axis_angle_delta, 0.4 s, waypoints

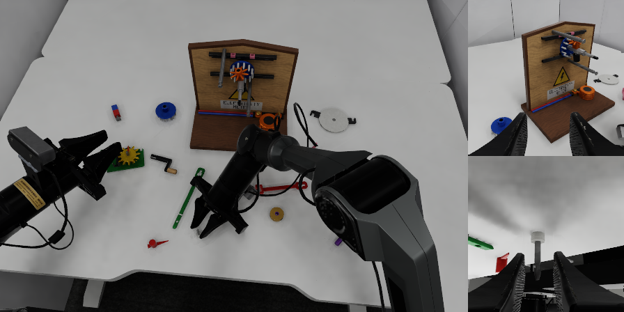R 225 46 33, -53 47 -71, -66 -75 0, 20. L 296 204 219, 82 -54 -17, -55 -84 0, 31. Camera 16 -43 702, 50 5 -87, 10 -99 0

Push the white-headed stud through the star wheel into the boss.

right position: 1.0 -0.8 1.5; rotation: -0.83 -0.56 0.00 0.1; gripper: 2.1
left position: 0.0 0.0 0.0; gripper: 3.2
